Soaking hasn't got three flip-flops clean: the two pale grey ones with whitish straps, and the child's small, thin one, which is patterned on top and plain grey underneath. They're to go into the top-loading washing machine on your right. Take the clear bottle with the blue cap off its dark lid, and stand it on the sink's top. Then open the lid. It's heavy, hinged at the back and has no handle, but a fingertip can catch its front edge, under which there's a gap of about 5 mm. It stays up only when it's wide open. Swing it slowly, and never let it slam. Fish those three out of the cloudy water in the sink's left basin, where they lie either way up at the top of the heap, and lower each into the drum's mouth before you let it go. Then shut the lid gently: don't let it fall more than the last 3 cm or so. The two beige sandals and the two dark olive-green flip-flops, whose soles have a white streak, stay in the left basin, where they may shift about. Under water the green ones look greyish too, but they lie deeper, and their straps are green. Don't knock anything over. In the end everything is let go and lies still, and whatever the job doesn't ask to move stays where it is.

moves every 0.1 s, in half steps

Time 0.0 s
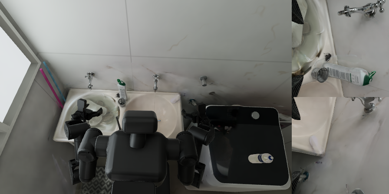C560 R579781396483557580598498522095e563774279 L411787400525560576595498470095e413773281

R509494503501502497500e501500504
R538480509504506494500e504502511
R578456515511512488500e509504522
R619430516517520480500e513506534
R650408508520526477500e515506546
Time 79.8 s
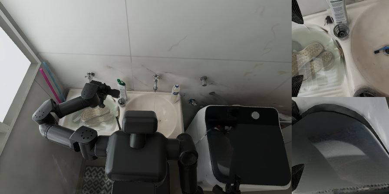C560 R656833284542554573533416544074e568757251 L431782406504599514474515405095e369717340

R508502504
R505504496
R505506490
R505508482e515482487
R505508475e514480485
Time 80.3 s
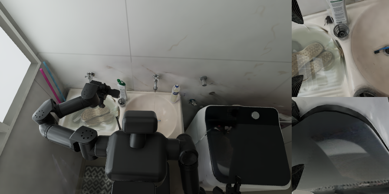C560 R657833283543551574531414541073e571755250 L431782406504599514474515405095e369717340

R500510473
R498508475
R499506477
R499500477
R497492478
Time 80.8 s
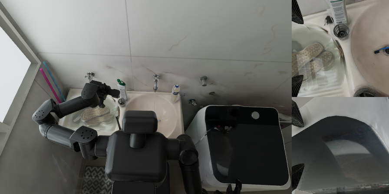C560 R656834278543552574532415542072e573751247 L431782406504599514474515405095e369717340

R493462471
R488436464
R490430457
R490438461
R495464477e486476477
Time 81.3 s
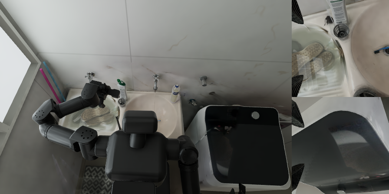C560 R654821271542553574532415542072e569747242 L431782406504599514474515405095e369717340

R499488490e493484485
R492506496
hold
hold
hold
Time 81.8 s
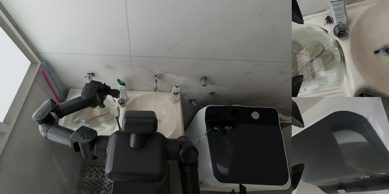C560 R654820270543553574532415542072e568745240 L431782406504599514474515405095e369717340

hold
hold
hold
hold
hold
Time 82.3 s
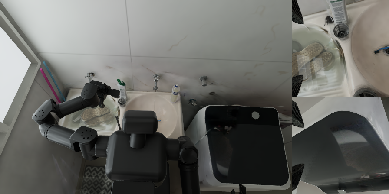C560 R654820270543553574532415542072e568745240 L431782406504599514474515405095e369717340

hold
hold
hold
hold
hold
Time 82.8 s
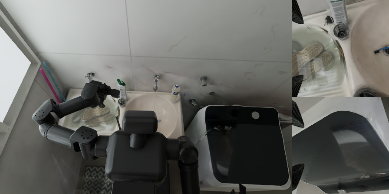C560 R654820270543553574532415542072e568745240 L431782406504599514474515405095e369717340

done
